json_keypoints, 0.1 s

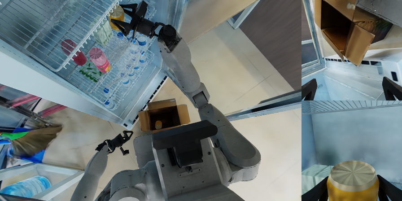R 643 99 1164, 54 82 21, 84 -55 -2, 62. L 208 235 530, 23 -70 -67, -22 64 -74, 89. Camera 169 86 1746, 19 -5 -98, -25 -97 0
{"right": {"points": [578.5, 1.0, 1138.6, 608.8, 121.3, 1164.9, 677.4, 76.4, 1163.4]}, "left": {"points": [180.2, 319.0, 610.9, 195.7, 269.5, 489.7, 219.5, 200.0, 570.1]}}

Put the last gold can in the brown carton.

{"right": {"points": [570.0, -8.9, 1134.0, 606.6, 106.4, 1163.6, 662.0, 69.9, 1162.7]}, "left": {"points": [180.2, 319.0, 610.8, 195.6, 269.4, 489.7, 219.4, 200.0, 570.0]}}
